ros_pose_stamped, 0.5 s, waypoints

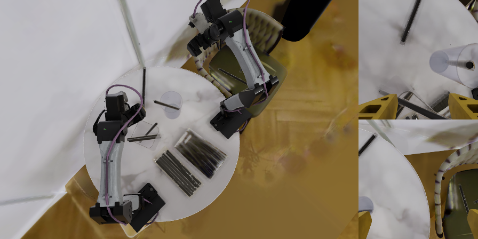R 276 -358 309, 44 1 -90, -2 -100 -2, 94. L 258 41 255, 24 -44 -87, -35 -87 34, 49. Camera -45 82 1112, 18 -17 -97, -70 -71 0
right_pose: {position: {x: 0.2760, y: -0.3579, z: 0.3088}, orientation: {x: -0.974, y: 0.010, z: -0.224, w: 0.006}}
right_gripper: {position: 0.0944}
left_pose: {position: {x: 0.2580, y: 0.0408, z: 0.2549}, orientation: {x: 0.955, y: -0.148, z: 0.158, w: 0.204}}
left_gripper: {position: 0.0491}

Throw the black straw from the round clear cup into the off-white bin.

left_pose: {position: {x: 0.2600, y: -0.0153, z: 0.2567}, orientation: {x: 0.940, y: -0.158, z: 0.162, w: 0.255}}
left_gripper: {position: 0.0479}
